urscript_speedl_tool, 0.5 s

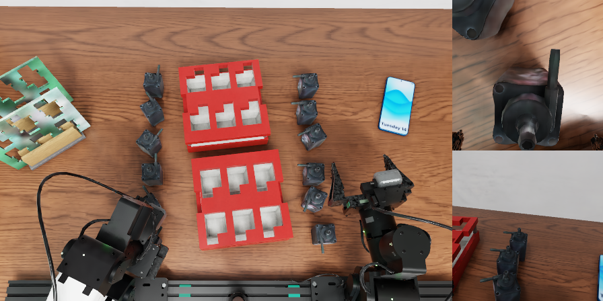R 263 702 210, -12 7 99, 99 -8 13, 95. L -174 824 65, 8 98 16, 90 0 -44, 75. Camera 903, 0 95 32, 100 0 0

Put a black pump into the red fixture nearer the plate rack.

speedl(in_tool([0.000, 0.000, 0.000, 0.00, 0.00, 0.00]), a=5) # right
rq_move(0) # right
speedl(in_tool([0.010, -0.001, 0.023, 0.00, 0.00, 0.00]), a=5) # left
rq_move(54) # left
